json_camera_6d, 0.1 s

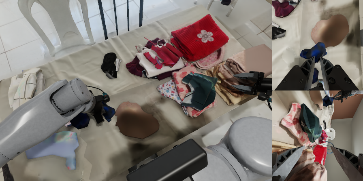R 459 -44 716, -81 -20 55, -38 -54 -76, 74. L -153 92 694, 18 28 94, 45 83 -33, 13. Camera 824, 0 -39 -92
{"right": {"position": [0.459, -0.044, 0.716], "rotation": [-0.447, 0.820, -0.358, -0.375, -0.535, -0.757], "gripper": 0.074}, "left": {"position": [-0.153, 0.092, 0.694], "rotation": [0.876, -0.482, -0.023, 0.448, 0.830, -0.331], "gripper": 0.013}}

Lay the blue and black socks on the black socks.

{"right": {"position": [0.459, -0.044, 0.716], "rotation": [-0.447, 0.820, -0.358, -0.375, -0.535, -0.757], "gripper": 0.074}, "left": {"position": [-0.151, 0.038, 0.692], "rotation": [0.730, -0.683, -0.036, 0.654, 0.713, -0.253], "gripper": 0.000}}
